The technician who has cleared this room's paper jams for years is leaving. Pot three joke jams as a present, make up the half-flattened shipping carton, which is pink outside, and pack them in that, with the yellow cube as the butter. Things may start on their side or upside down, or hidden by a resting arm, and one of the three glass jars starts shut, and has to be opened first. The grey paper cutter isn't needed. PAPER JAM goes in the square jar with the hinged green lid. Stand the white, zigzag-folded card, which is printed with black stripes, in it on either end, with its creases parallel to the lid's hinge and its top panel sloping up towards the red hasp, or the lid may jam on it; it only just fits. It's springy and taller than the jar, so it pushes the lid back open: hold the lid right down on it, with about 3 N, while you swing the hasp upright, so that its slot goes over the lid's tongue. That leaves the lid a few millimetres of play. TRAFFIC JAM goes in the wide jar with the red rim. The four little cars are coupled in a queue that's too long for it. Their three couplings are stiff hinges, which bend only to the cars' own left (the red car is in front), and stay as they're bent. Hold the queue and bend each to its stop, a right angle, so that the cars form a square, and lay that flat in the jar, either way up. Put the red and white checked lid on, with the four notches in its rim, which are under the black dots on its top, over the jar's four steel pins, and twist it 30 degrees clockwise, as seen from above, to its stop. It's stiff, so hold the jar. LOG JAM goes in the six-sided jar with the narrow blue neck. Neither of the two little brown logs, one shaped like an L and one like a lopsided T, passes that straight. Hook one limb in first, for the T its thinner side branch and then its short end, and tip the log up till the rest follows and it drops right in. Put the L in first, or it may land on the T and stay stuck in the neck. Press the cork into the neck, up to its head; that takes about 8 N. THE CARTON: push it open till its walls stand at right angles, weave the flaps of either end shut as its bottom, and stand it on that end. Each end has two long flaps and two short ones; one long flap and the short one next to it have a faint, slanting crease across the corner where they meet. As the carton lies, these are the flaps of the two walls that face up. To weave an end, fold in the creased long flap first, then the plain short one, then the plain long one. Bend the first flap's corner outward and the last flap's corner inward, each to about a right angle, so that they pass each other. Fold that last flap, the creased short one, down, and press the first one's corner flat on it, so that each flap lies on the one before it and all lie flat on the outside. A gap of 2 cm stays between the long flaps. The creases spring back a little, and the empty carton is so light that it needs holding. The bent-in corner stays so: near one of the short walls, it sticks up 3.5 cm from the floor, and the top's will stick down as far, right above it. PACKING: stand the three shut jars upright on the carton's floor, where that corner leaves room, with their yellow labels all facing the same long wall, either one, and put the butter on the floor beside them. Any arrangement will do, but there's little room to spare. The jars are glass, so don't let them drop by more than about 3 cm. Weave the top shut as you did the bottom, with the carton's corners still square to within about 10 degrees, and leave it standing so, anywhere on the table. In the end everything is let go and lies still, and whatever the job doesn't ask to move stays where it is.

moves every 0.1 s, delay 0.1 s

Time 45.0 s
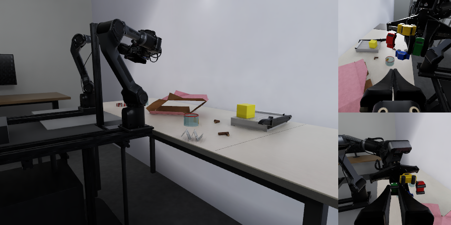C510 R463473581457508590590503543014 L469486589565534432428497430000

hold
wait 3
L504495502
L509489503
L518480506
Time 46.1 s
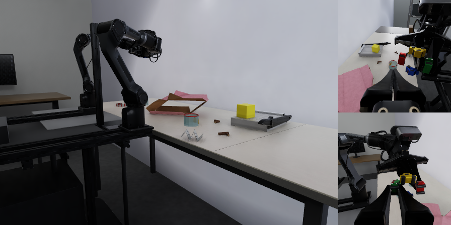C510 R463473581457509590590503543014 L478475592566533432428500431000

L521494483
L510501481
L502503487
L497503494
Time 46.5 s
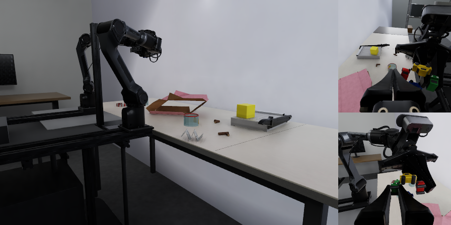C510 R463473581457509590590503543014 L480474586563534430426498432000

L494503495
L493501495
L492501494
L494501494
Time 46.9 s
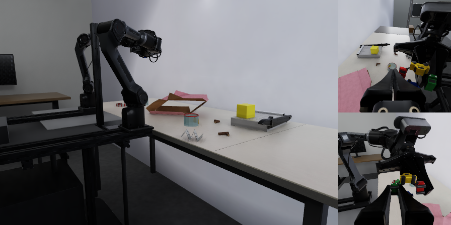C510 R462473581456509589590503544014 L478475586566534433429499430000

L497501494
R502500500 L498500494
L498500494
L498500494
L498500494
R502500500 L505500497
L511499501
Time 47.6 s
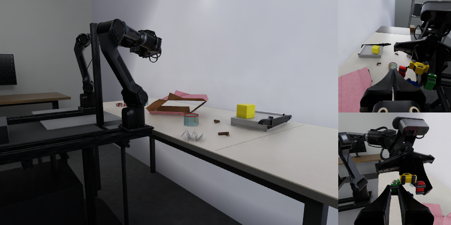C510 R462473581456509589590503544014 L478475586566534433429499429000

L511499501
L508499506
L505500511
L504499514
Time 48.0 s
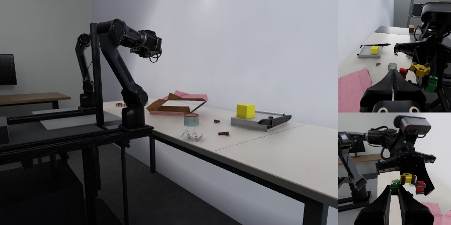C510 R463473581457509590590503543014 L479475586564534432428498431000

L505499514
L505499514
L503499513
L502498513
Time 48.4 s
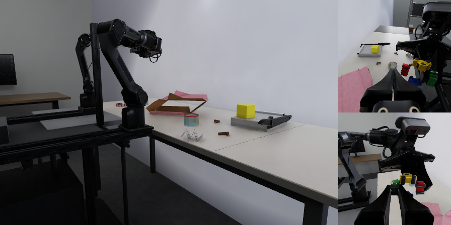C510 R463473581457509590590503543014 L479475590564535431427498431000

L502498513
L502498510
L503498507
L504498505
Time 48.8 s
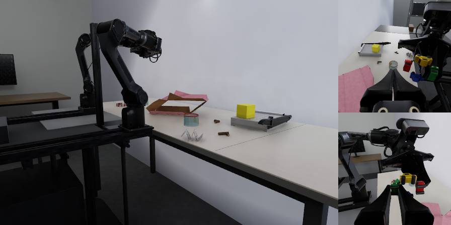C510 R463473581457509590590503543014 L478475592564535431427498431000

L504498505
L504498505
L504498505
L504498505
L504498505
L503498504
L503499502
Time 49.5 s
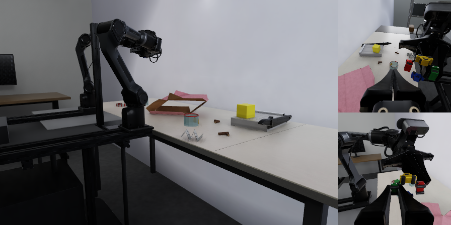C510 R463473581457509590590503543014 L479475592565534432428498431000

L502499501
hold
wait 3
L502501509503496501514
L502502517506492502507
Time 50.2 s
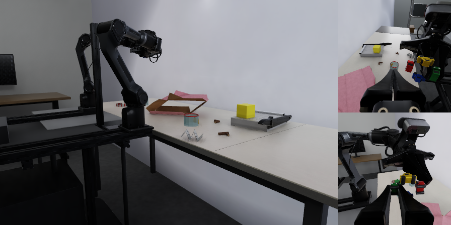C510 R463473581457509590590503543014 L479475593565534432428499430003

L501505530509486503506
L500504539512481503500
R506505497497503502490 L499503545513477502509
R511510493494506504490 L498505548513476502508
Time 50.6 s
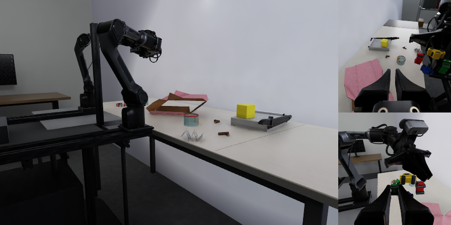C510 R463473581458509590591504542014 L479476603573544447439504421012

R518518488490510507490 L496507550513476502511
R523524486487512509490 L494509550512476502508
R518519490490509507490 L495506536508482501500
R518519489490510508490 L493505536508482500509
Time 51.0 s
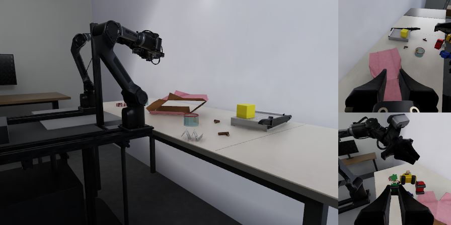C510 R469479577467515593594516530014 L477479617581552471459513410023

R519520487489512509490 L491505540509481500509
R516517489491510507490 L492504534508484499500
R517518489491511508490 L491504537508483498509
R521520488490512508490 L488505540509482498508
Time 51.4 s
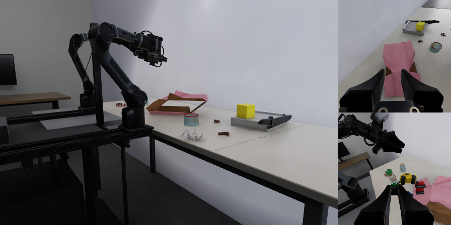C510 R474484573476522595595526518014 L474481627583554488473520406035

R519518490492511508490 L489504535508484498500
R519518490492511508490 L487504537509484497510
R519519489491512509490 L485504539510483496510
R518517489492511508490 L485503537509484496505
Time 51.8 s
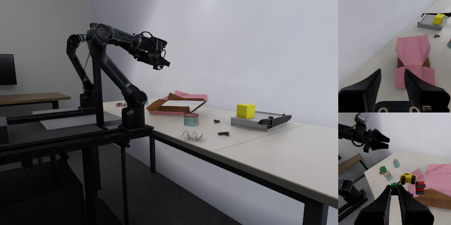C510 R480489570485528595593537504014 L470484638583555507490528405047

R518517489492512508490 L483504537510485495511
R519517488492512509490 L481505538510485495511
R519517489492512509490 L480505537510485495506
R519517489492512509490 L478505537510486495512
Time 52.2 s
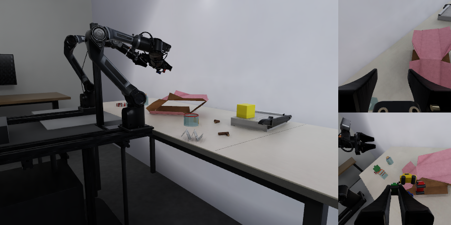C510 R486494566493534594588546489014 L463488650581552526506536407057

R518517489493512509490 L476505536511486495512
R519517489493512509490 L475506536511487494506
R515513492494509507490 L482502525509491495500
R516513492494509507490 L482503523508492495512
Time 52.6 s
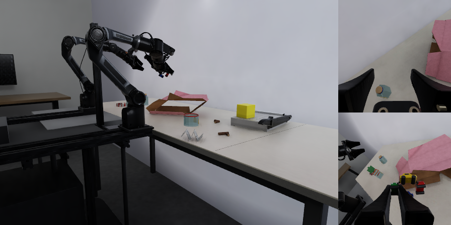C510 R489498563499540592581553477014 L455492662577548543520545413068

R517514491494510508490 L478505524508492495512
R519515489493511509490 L473509527508491496506
R516513492495508507490 L481505519507494496500
R516514492494509508490 L480506517507494497511
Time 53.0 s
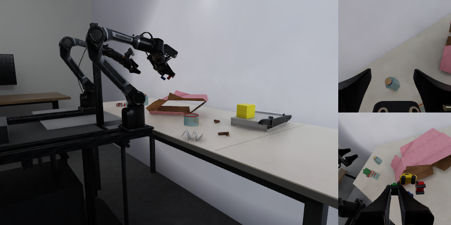C510 R493501560504545589574558467014 L446497670572545553530549418079

R518515491494509509490 L477508519507493497511
R520517489493511510490 L472512522506492497506
R516512492495508507490 L481506514505495497500
R515511492495508507490 L481507512505496498510
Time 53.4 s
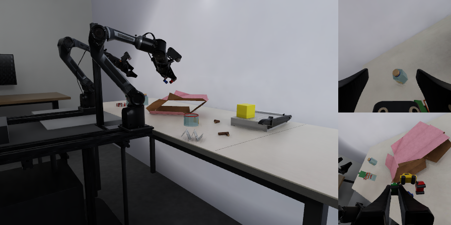C510 R497506558506550586565564458014 L438502676567543561538552423090

R517511491494509508490 L478510513505495498510
R520513490494510509490 L472516516505493499505
R517511492495508507490 L479511511504495499500
R517511491495508507490 L480513509502496498500
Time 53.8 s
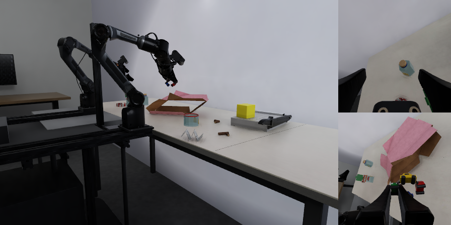C510 R500509555508555583554568450014 L429508681560542568544554428098

R519512490494509508490 L478517510501496498500
R520514489493511510490 L475522510499495499500
R521516488493511511490 L476528508496495499500
R522516487493512512490 L477531506493495499500
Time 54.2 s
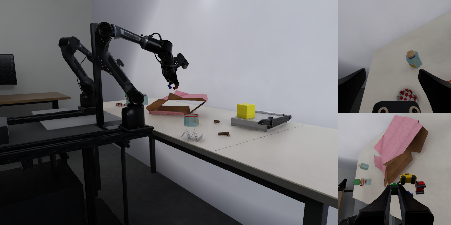C510 R504513553509560579541570442014 L419513685554542573550554432098

R522515488493511511490 L480530504492496498500
R522516487493511511490 L482531502490497497500
R523517486492512511490 L483534500487497496500
R521515487493510510490 L487530498488498496500
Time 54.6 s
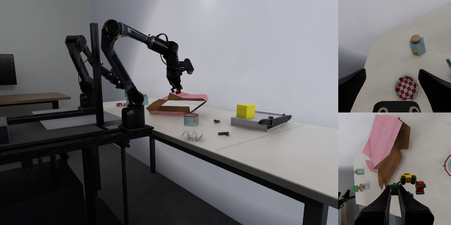C510 R510518549508567574523571434014 L410525688548550572557545431098

R523517486493511511490 L489532497485499495500
R525519484492513513490 L489536497482499493500
R520516487493510510490 L494527495486500494500
R522517485492511511490 L497525496485500492500
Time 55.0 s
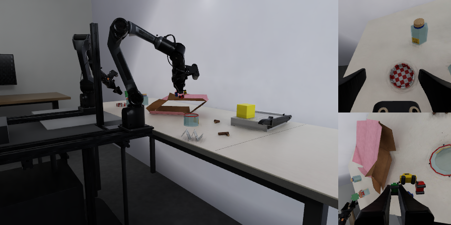C510 R515523545506573568505568427014 L404537688546561565562530428098

R525520483491512512490 L497526497483500491500
R528522481491514513490 L497526498482500490500
R526522482491514512490 L500522497485501491500
R522518485492511509490 L503515496489502492500
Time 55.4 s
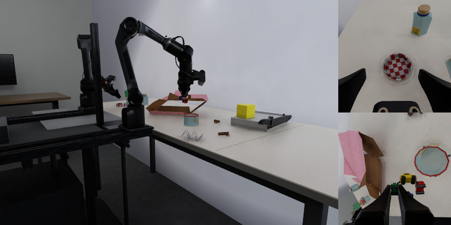C510 R522529541503579562485561423014 L401546688549568554566511426098

R518517488493508506490 L504510496493502494500
R515516490495506504490 L505506496495502495500
R512515492496505503490 L505504496496503495500
R511514493496504502490 L506502497496503496500
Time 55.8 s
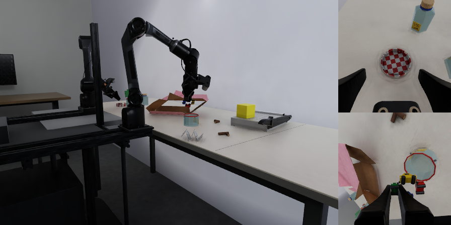C510 R526534538501582558475556421014 L400549688552570550567503426098

R510510494497503501490 L506501497497503496500
R508509495497502500490 L506499496498502497500
R507510496 L506499496499502497500
R507511497 L507498496500502497500
